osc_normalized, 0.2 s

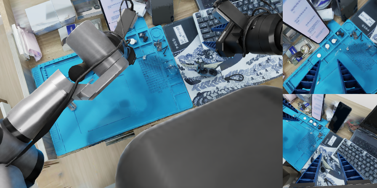R 338 -282 144, 48 31 -82, 54 -84 -1, 45. L 424 -32 88, 33 -21 -92, -72 -69 -11, 46. Camera 140 16 884, 17 -7 -98, -40 -92 0

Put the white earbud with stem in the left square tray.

[0.000, 0.000, 0.000, 0.000, 0.000, 0.000, 0.09, -0.053, 0.030, 0.047, 0.003, -0.002, -0.006, 0.10]
